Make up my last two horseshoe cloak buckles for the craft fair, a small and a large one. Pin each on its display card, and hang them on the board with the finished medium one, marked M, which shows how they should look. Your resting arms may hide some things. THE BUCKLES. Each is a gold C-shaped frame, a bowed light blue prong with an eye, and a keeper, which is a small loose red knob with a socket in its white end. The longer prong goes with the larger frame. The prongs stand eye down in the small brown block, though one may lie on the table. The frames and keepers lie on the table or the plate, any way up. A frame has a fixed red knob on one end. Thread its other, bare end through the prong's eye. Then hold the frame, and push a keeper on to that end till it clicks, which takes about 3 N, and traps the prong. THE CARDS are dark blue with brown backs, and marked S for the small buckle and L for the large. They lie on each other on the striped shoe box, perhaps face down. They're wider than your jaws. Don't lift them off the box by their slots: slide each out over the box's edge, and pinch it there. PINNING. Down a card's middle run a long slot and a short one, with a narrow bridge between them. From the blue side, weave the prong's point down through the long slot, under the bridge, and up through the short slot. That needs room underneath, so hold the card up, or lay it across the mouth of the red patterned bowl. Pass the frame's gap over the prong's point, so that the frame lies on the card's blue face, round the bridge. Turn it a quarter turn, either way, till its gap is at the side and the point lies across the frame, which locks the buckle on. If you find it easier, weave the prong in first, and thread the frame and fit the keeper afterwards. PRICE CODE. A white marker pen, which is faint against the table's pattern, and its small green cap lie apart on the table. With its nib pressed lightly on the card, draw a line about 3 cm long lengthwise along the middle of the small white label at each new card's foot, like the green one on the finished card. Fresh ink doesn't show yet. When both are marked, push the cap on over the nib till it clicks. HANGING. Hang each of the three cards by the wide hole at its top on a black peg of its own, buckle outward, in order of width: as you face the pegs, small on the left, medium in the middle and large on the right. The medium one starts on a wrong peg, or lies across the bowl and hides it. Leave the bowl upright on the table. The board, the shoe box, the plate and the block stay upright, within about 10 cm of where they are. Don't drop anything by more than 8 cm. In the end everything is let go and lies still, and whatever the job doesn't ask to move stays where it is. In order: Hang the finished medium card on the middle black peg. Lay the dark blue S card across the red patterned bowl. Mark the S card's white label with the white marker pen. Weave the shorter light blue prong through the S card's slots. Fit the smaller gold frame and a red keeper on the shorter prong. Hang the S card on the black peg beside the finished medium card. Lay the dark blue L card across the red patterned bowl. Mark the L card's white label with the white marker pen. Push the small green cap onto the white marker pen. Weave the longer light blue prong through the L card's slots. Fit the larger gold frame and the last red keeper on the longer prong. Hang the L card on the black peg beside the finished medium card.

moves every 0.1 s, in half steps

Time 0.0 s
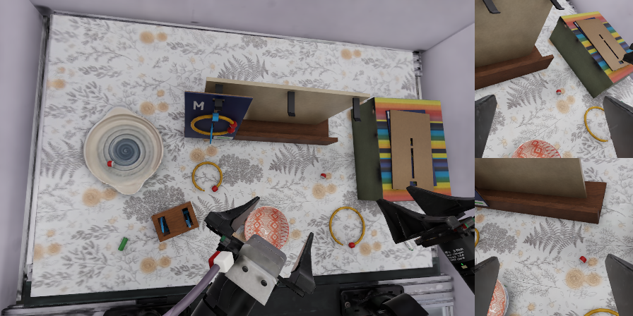C577 R599610245467536587593526524092 L536597237561509579575460447093

R474494515498490499500 L490500490508494503500
R450488530498480496500 L480502483514486508500
R427478545498470496500 L471500476522482511500
R437464535504472498500 L472488484521482508500
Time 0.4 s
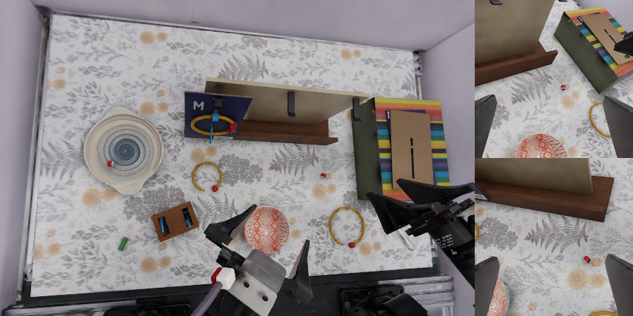C577 R595614250463543583593526528092 L535599233559509581577464448093

R429454535508468499482 L462484487524478508500
R426440532513466500482 L458486489526476509500
R409436545513462500487 L454490481528474513500
R401448549510458500484 L461482489524478508500
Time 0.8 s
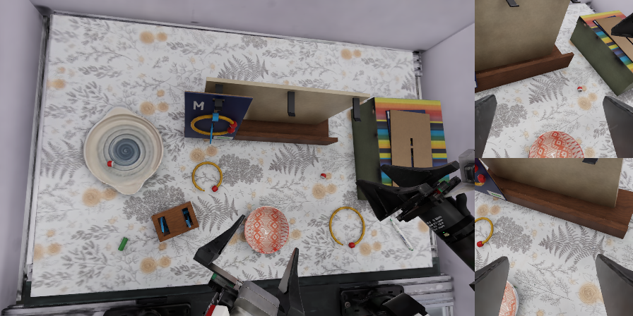C577 R585611256453544577588525540073 L530600229552504585583474450093

R401456546510458500485 L471476499518482503500
R405454544510456500489 L480478510513486500500
R403452543513456500484 L490488510507490500500
R402454542513456500484 L492490507506494499500
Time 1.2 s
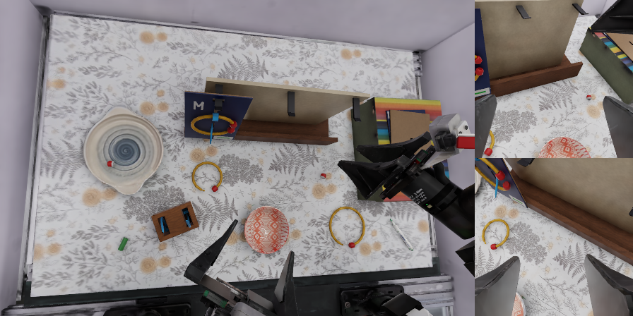C577 R574609264443544569582525552056 L528598229548500588585477453093

R403462537512456501489 L495490506506496499500
R403470537510454500484 L498492503
R404472539509454502485 L500494503
R405474537509454502489
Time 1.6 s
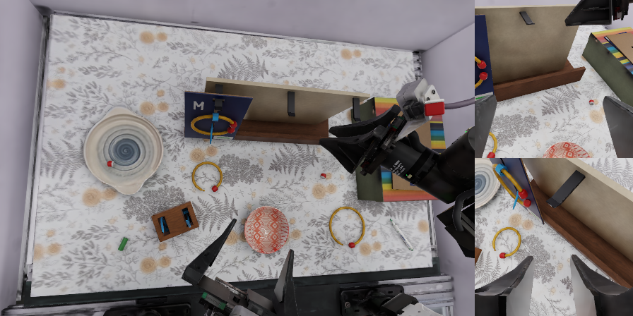C577 R560607274430543557570523568031 L527596229546497589586477455093

R405478531510454503490
R404482529510454503490
R405484527511454506493
R407490525510456507500
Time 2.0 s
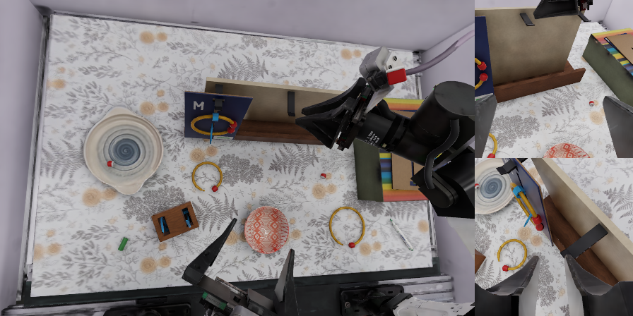C577 R547608282421541545557522579022 L527596229546497589586478455093

R416496520510458507500
R426498512508462506500
R436496505508466506500
R451488496506472505500
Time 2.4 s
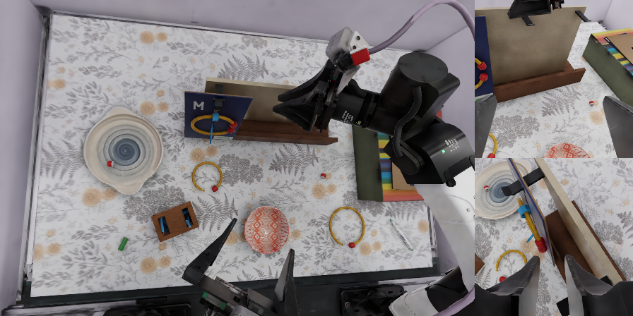C577 R538611288414539535545522587022 L527596229546497589586478455093

R460490493506478505500
R468490493505482504500
R472494494505484504500
R472496497505486504500
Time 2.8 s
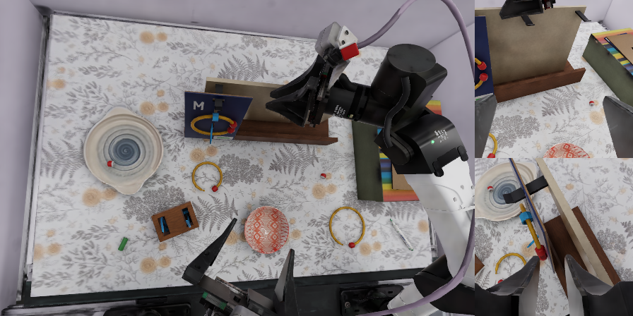C577 R535612289413538531541522589022 L527596229546497589586478455093

R475498497505486504500
R475496497505486504500
R474494498506486505500
R476490495506486505500
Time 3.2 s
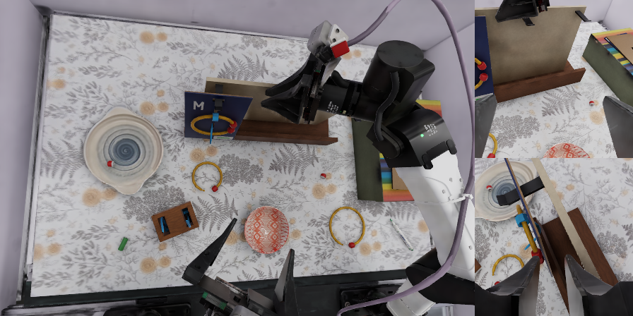C577 R534614291412538529539522590022 L527596229546497589586478455093

R480488490505488504500
R483484490505490504500
R484480488505490504500
R484480488505490504500
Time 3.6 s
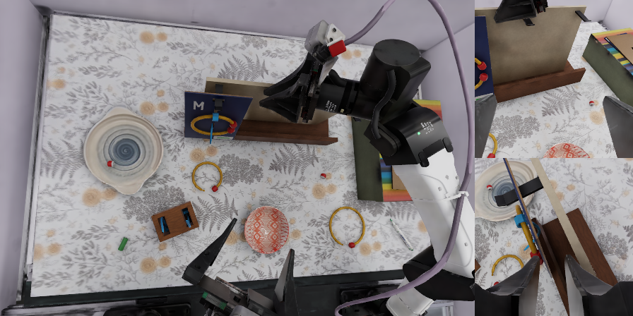C577 R533615291412537528538522590022 L527596229546497589586478455093

R484482488505490504500
R487488488503492502500
R491494488502494501500
R495498494
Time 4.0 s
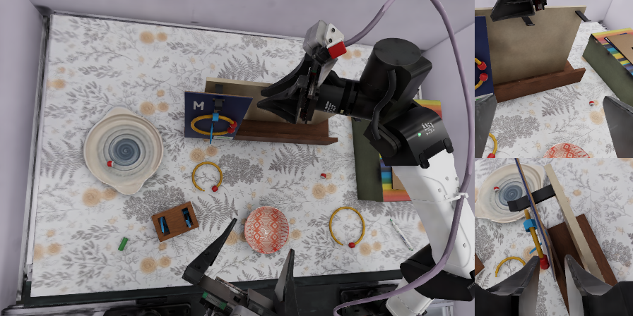C577 R531613290410536525534521592022 L527596229546497589586478455093

hold
R503498502
R502498504
R502500504
R502500504
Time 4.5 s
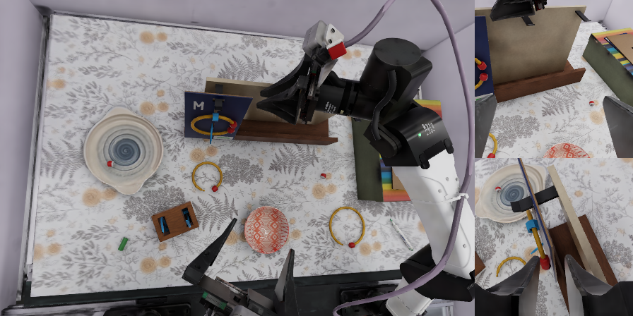C577 R531612289410535525533521592022 L527596229546497589586478455093

R502502504
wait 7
R493504502
R486508502503502500500
R479510502
R473510503
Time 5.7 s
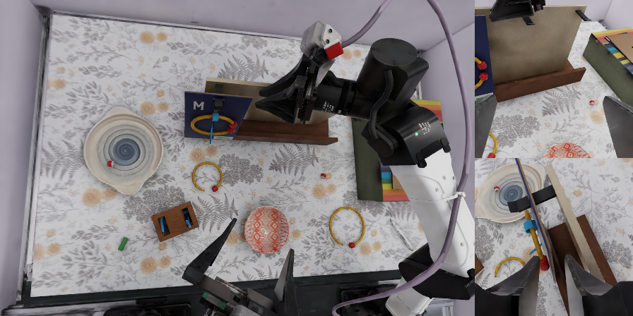C577 R530613290410536525534521592022 L527596229546498589586478455093

R467514501
R466516499
R467512501
R472502501
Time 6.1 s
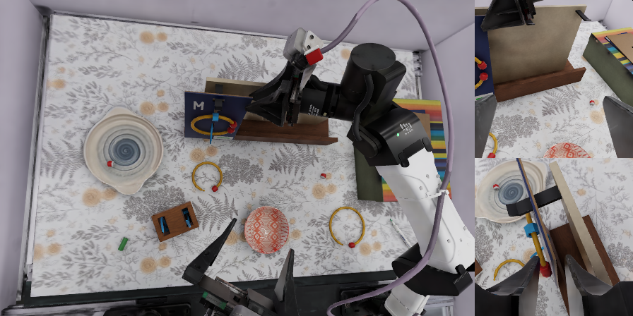C577 R526618289410537524533521592022 L527596229546498589586478455093

R476494502505504504500
R481490499502502504492
R488490493496500505492
R491494488492498507489
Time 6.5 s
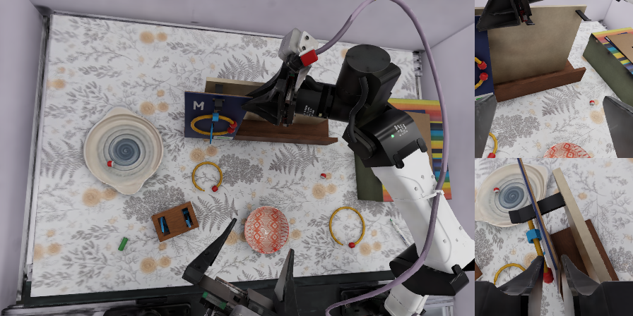C577 R524618289410536524533520592015 L527596229546498589586478455093

R490494483490494507494
R492494484491494506488
R494496485492496504492
R496498492496498502494
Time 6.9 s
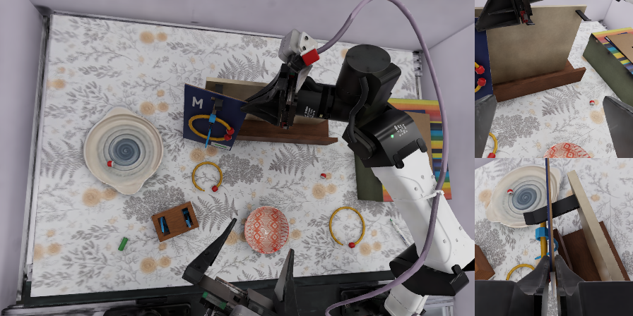C577 R523617287408534519529526592005 L527596229546498589586478455093

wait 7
R498498499
R500494497
R499490494
R499488494
R500486487
R498486479
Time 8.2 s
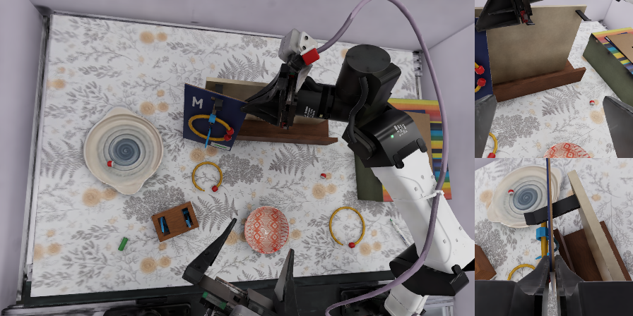C577 R523617286408534519529526592004 L527596229546498589586478455093

R499484472
R501484466500500500496
R500482463
R500482463
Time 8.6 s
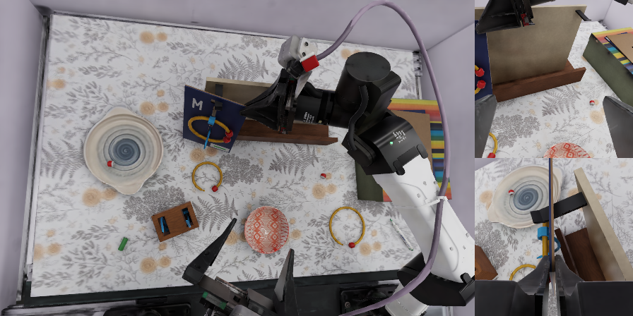C577 R523617285408534521531525592004 L527596229546498589586478455093

R501482466
R500482463
R500482460
R501482458497494500497
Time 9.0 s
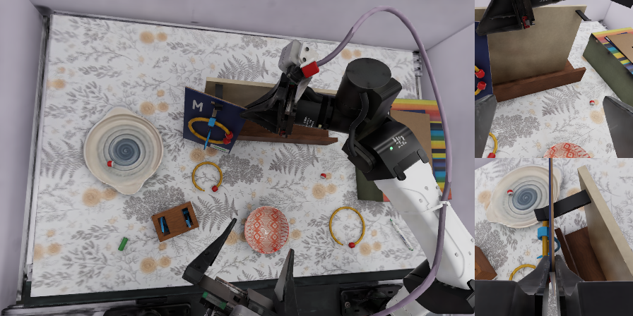C577 R523617283409534523532524592004 L527596229546498589586478455093

R500482460497494500497
R499482464496494499497
R499482467496494499497
R500482470496494499497
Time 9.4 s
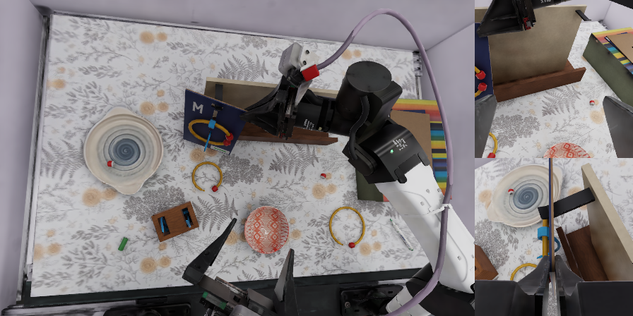C577 R523617282409534523532524592004 L527596229546498589586478455093

R498482469494494501497
R499482467494494501497
R500482470496494499497
R501484476497494500497
R499488482499494502497
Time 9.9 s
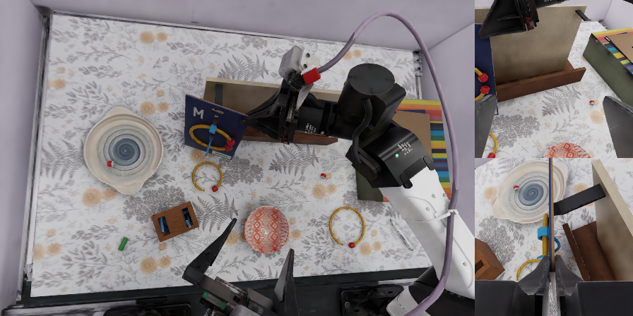C577 R523615279409536521532525592004 L527596229546498589586478455093

R497490490
R500494497
R501490506
R501488508505500504497
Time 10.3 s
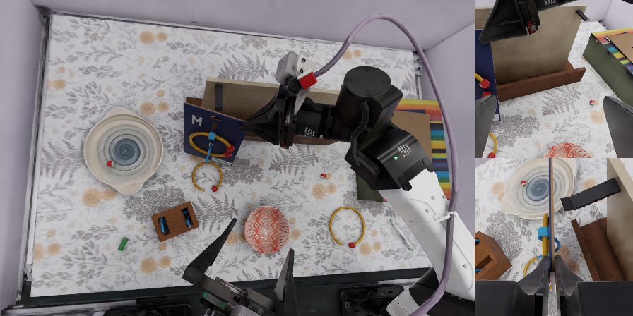C577 R523616277409537518529527592004 L527596229546498589586478455093

R502486511506502505497
R502486511506502505497
R502486511505502504497
R501488508
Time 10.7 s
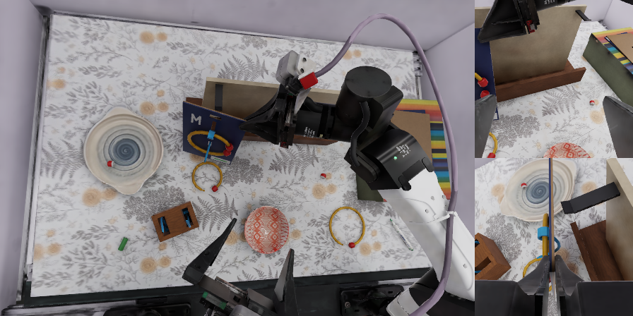C577 R522616277408536518529526592004 L527596229546498589586478455093

R501490506
R500490503
R499492502
R499492502
R499492502
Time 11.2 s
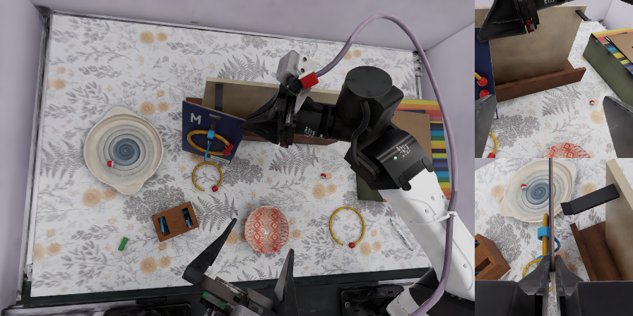C577 R522615278408535519529526592004 L527596229546498589586478455093

R500492503
R499494502
R500494500
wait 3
R523496479500496500497
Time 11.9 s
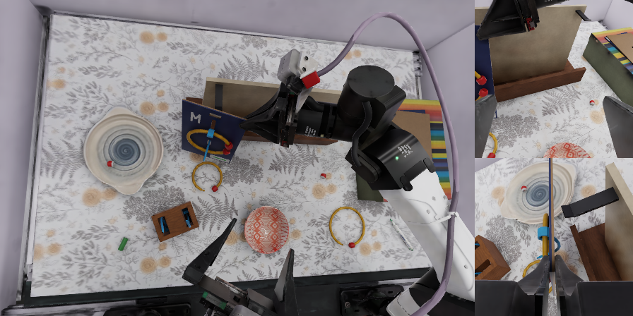C577 R522614278408535519529526592004 L527596229546498589586478455093

R541490458499492502497
R542492457499492502497
R563494469500492503497
R576504489503490502497
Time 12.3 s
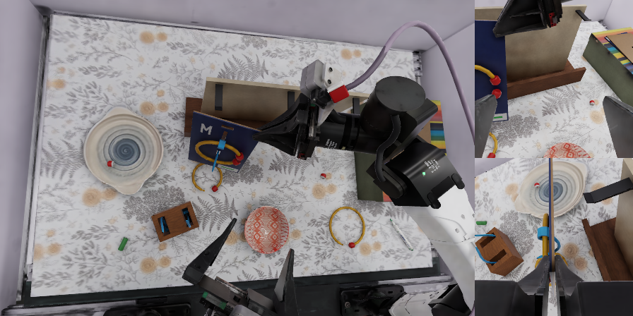C577 R527609271407533517526526593004 L527596229546498589586478455093

R586526494498490499497
R595540503497492498497
R596546501497492498497
R589548494496492499497
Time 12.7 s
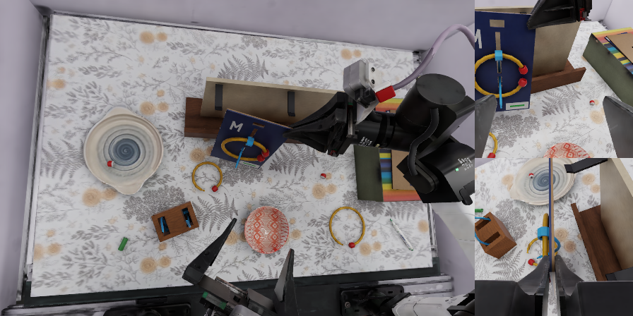C577 R543609273406531517525525594004 L527596229546498589586478455093

R562542491496492499497
R552538494497492500497
R542536494497492500497
R544540495497492500497
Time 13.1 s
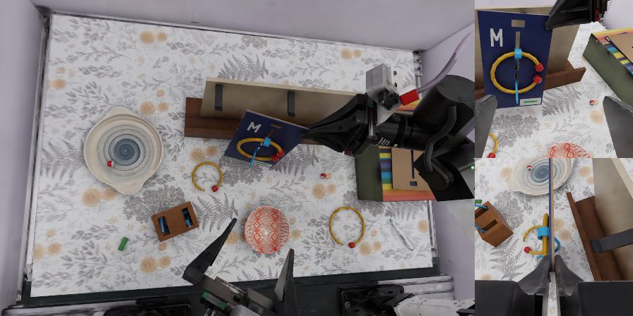C577 R551609273406529516523524594004 L527596229546498589586478455093

R546540499496494499497
R540538500496494499497
R531538495494494501497
R522538494493494500497
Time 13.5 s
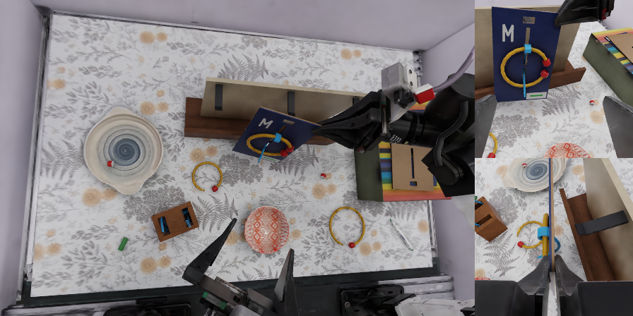C577 R556610275405528516523522595004 L527596229546498589586478455093

R517540498491494498497
R515536504491496498497
R516536509491496498497
R513536510490496497497
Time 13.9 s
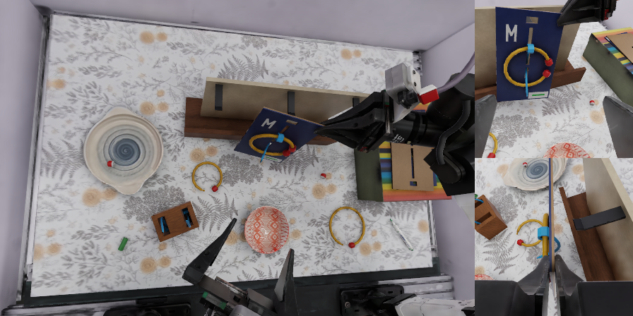C577 R558609276405527516522522595004 L527596229546498589586478455093

R510538507490496497497
R505542506490496497497
R505552504485496496497
R505554504485498496497
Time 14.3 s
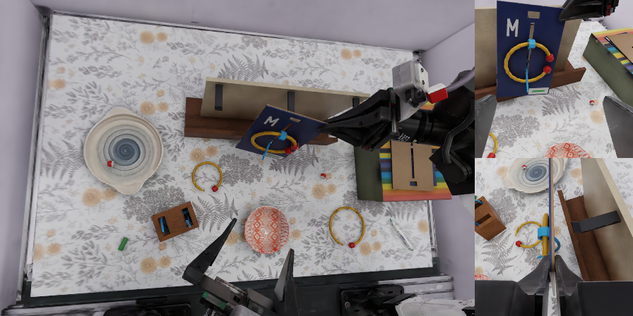C577 R558608276405527516522521595004 L527596229546498589586478455093

R505554504485498496497
R504550505488498496497
R505542504490498497497
R503526500492498497497
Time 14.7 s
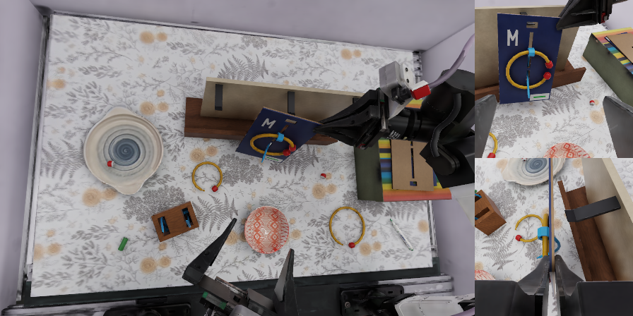C577 R559614277405529514521525594004 L527596229546498589586478455093

R501510496
R499500494
R500496497
R498494499
